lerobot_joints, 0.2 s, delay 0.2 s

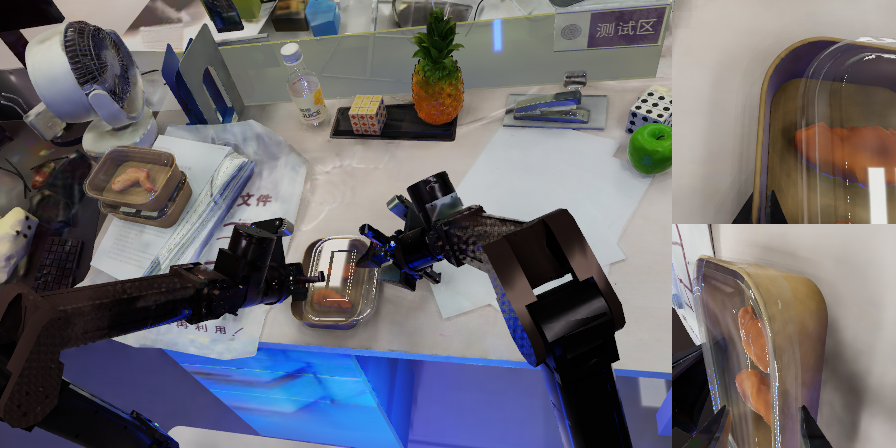R joints 30 118 74 -7 -45 48, 348 47 52, -1 83 -56, -2 -56 -83, 32. L joints -24 87 40 -5 -6 -26, 334 166 30, 57 -16 -81, 1 -98 20, 2. Camera -121 -192 834, 55 31 -77, 18 -95 -24
{"right_j1.pos": 30.0, "right_j2.pos": 117.8, "right_j3.pos": 74.1, "right_j4.pos": -7.5, "right_j5.pos": -45.1, "right_j6.pos": 47.7, "right_grip.pos": 37, "left_j1.pos": -23.9, "left_j2.pos": 86.5, "left_j3.pos": 40.1, "left_j4.pos": -5.3, "left_j5.pos": -5.8, "left_j6.pos": -26.1, "left_grip.pos": 3}

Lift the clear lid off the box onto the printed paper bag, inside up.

{"right_j1.pos": 28.9, "right_j2.pos": 117.2, "right_j3.pos": 73.4, "right_j4.pos": -8.0, "right_j5.pos": -46.2, "right_j6.pos": 46.4, "right_grip.pos": 0, "left_j1.pos": -23.9, "left_j2.pos": 86.6, "left_j3.pos": 40.1, "left_j4.pos": -5.3, "left_j5.pos": -5.8, "left_j6.pos": -26.1, "left_grip.pos": 0}
